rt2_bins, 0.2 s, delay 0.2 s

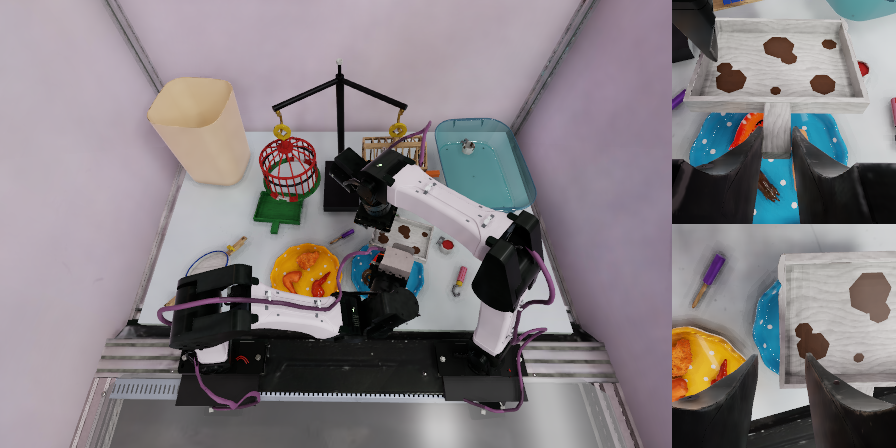R 282 -62 165, 37 -15 -92, -36 -93 1, 33. L 192 -103 147, 91 -34 -22, -35 -94 1, 20. Camera -123 9 849, 51 3 -86, 1 -100 -3

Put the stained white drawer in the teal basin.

0 129 128 125 128 128 129 157 128 128 129 127 128 129 255
